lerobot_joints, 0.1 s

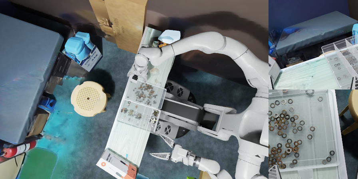R joints 7 -29 -101 -68 30 -38 67, 607 -93 73, 1 23 -97, 100 -6 -1, 119. L joints 167 42 -23 -165 -24 20 31, 360 269 158, 93 2 -37, -11 -95 -30, 119. Camera 556 99 1278, 4 -9 -99, -94 -34 0
{"right_j1.pos": 6.6, "right_j2.pos": -28.9, "right_j3.pos": -101.2, "right_j4.pos": -68.1, "right_j5.pos": 29.7, "right_j6.pos": -37.9, "right_j7.pos": 67.0, "right_grip.pos": 99, "left_j1.pos": 167.2, "left_j2.pos": 41.8, "left_j3.pos": -22.8, "left_j4.pos": -165.2, "left_j5.pos": -24.1, "left_j6.pos": 20.4, "left_j7.pos": 31.5, "left_grip.pos": 99}

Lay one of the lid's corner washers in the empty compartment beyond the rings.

{"right_j1.pos": 9.4, "right_j2.pos": -19.6, "right_j3.pos": -106.8, "right_j4.pos": -53.8, "right_j5.pos": 28.5, "right_j6.pos": -29.6, "right_j7.pos": 72.6, "right_grip.pos": 99, "left_j1.pos": 167.2, "left_j2.pos": 41.8, "left_j3.pos": -22.8, "left_j4.pos": -165.2, "left_j5.pos": -24.1, "left_j6.pos": 20.4, "left_j7.pos": 31.5, "left_grip.pos": 99}
